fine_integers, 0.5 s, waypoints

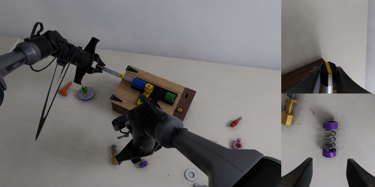R 244 -22 76, 0 1 -100, 68 -73 -1, 42. L 517 192 123, 45 -40 -80, 79 -24 56, 20. Camera 9 -63 697, 59 12 -80, 20 -98 0
24383,-2246,7631,-29144,-11454,-28,4198,51727,19190,12331,20749,14086,1972,2007

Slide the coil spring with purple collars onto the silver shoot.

23973,-2309,5725,-29255,-11324,168,4212,51721,19184,12318,20746,14089,1968,0
